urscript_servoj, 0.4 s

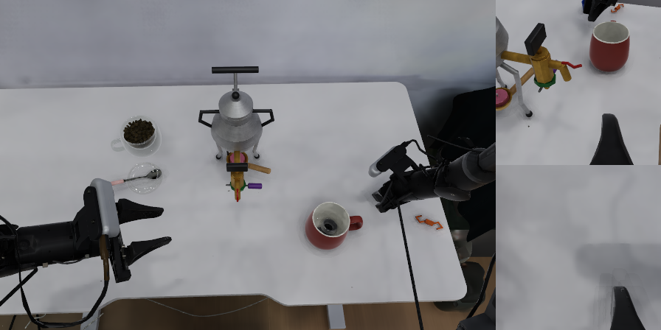R joints -16 135 -54 -80 -17 29, 371 -339 40, 33 22 -92, 61 -79 3, 29. L joints 6 95 -16 83 -62 -14, 219 131 260, 28 -86 -43, -95 -30 0, 43. Camera -1 0 850, 49 -2 -87, -4 -100 1
servoj([-0.2871, 2.3568, -0.9402, -1.3988, -0.3041, 0.5112]) # right
rq_move(180) # right
servoj([0.1050, 1.6645, -0.2863, 1.4521, -1.0743, -0.2461]) # left
rq_move(145) # left

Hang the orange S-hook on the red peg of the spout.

servoj([-0.1336, 2.2808, -0.8655, -1.0995, 0.0366, 0.1534]) # right
rq_move(182) # right
servoj([0.1191, 1.6734, -0.2949, 1.4627, -1.0826, -0.2549]) # left
rq_move(144) # left
